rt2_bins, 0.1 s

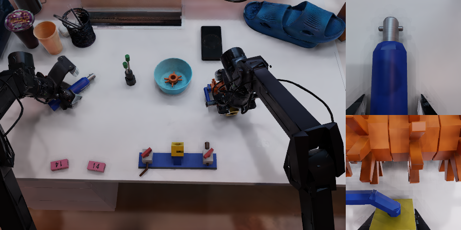R 464 -133 21, 13 3 -99, 23 -97 0, 34. L 513 361 12, 42 -41 -81, -67 -74 2, 50. Camera 17 -3 843, 46 5 -89, 5 -100 -3

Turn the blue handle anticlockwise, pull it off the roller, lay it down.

0 128 128 128 128 128 128 188 126 130 135 128 128 128 105
